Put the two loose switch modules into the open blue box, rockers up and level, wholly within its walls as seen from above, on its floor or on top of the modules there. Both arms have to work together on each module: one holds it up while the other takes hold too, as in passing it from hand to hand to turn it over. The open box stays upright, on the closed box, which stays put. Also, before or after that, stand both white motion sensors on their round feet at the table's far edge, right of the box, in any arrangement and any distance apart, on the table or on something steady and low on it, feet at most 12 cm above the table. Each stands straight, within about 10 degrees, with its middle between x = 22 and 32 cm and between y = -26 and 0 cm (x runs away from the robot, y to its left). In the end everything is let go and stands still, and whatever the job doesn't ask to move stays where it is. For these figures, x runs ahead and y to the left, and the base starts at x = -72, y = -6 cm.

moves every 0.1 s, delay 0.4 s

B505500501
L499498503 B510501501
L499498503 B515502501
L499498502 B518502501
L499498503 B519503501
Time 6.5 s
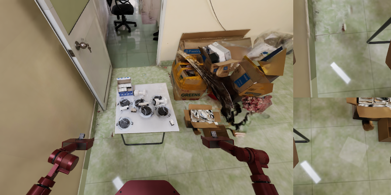C555 R602705313499586551600499503074e608634205 L399707310499587550600503498074e394634203 E500555

L499499503 B519503501
B519503501
B519503501
B519503501
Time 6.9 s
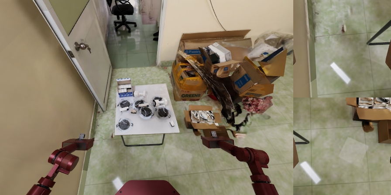C555 R602705311499586551600499502074e607635202 L399707309499587550600503498074e393634201 E500555

B519504501
B519504501
B519504501
B519503502
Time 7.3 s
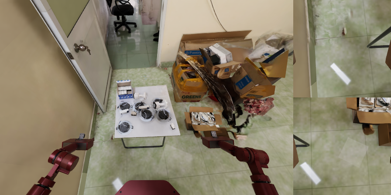C555 R601708314498586551600499504074e609637206 L398710309498586550600503500074e394637201 E500555

B519503502
B519503502
B519503501
B519503501
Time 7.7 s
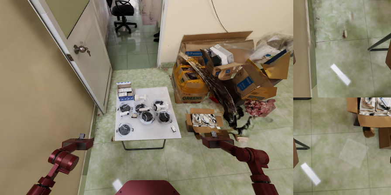C556 R602707310500586551600499502074e607636201 L398709309499586550600503498074e392636201 E500555

B520503501
B520504501
B520504502
B519504502
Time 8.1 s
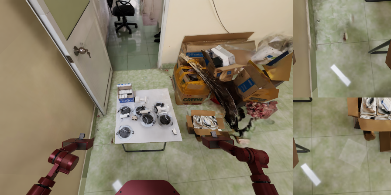C554 R599706314499586551600499503074e606635206 L396707311498586550600503499074e391634203 E500555

B519503501
B519503501
B519503501
B519503501
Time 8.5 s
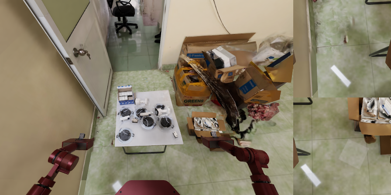C554 R600705314499586551600499502074e605634206 L396706312499586550600503498074e391633205 E500555

B519504501
B519504502
B519504502
B519503502
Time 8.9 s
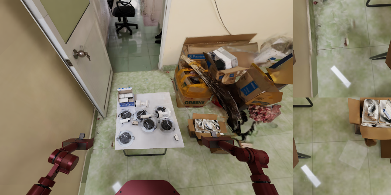C556 R601707311499586551600499502074e607636203 L398709309499586550600503498074e392636202 E500555

B519503501
B519503501
B519503501
B519503501
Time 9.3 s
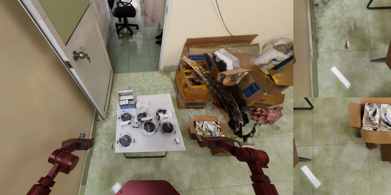C555 R600705313500586551600499502074e606634204 L397706311499586550600503498074e391633203 E500555

B519503501
B519504502
B519504502
B519504502
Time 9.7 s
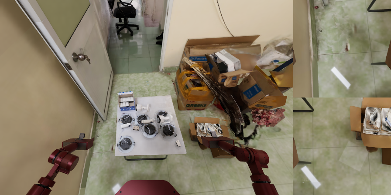C555 R601707311500586551600499502074e607637202 L398709309499586550600503498074e392636202 E500555

B519503501
B519503501
B520503501
B520503501
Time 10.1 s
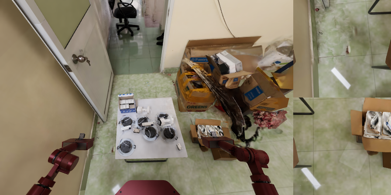C554 R603705315499586551600499502074e609634206 L400707312499586550600503498074e394634205 E500555

B520503501
B519504502
B519504502
B519504501
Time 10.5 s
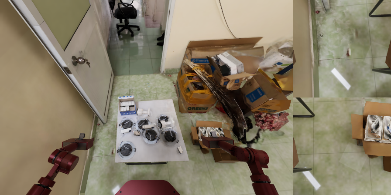C555 R596704312500586551600499502074e601633204 L393706311499586550600503498074e386633203 E500555

B519503501
B519503501
B519503501
B519503502
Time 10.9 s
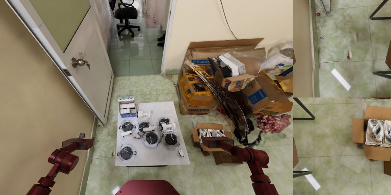C555 R604704317499586551600499504074e611634208 L401706311498586550600503500074e397633203 E500555

B519503502
B519503502
B519504501
B519504501
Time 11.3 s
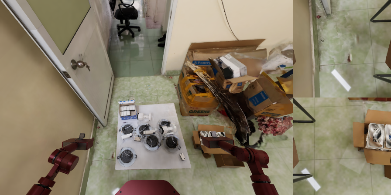C555 R597708312499586551600499502074e603637203 L394710309499586550600503498074e388637202 E500555

B519504501
B519503501
B519503501
B519503502
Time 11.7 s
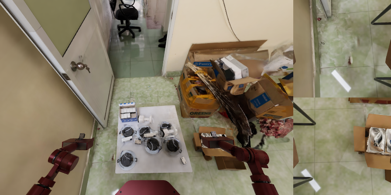C555 R604707313499586551600499504074e611636204 L401709308498586550600503499074e396636201 E500555

B519503502
B519503502
B519504501
B519504501
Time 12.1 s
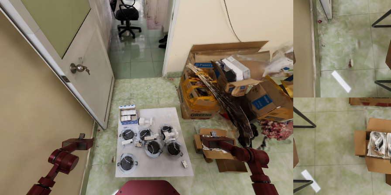C555 R601707311500586551600499501074e605637202 L398709311499586550600503497074e391636204 E500555

B520504501
B520503501
B520503501
B519503502
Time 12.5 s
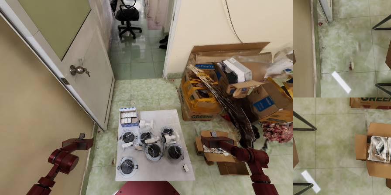C555 R601706310499586551600499502074e606635201 L397707308499586550600503498074e391634200 E500555

B519503502
B519503501
B514503501
B509502501
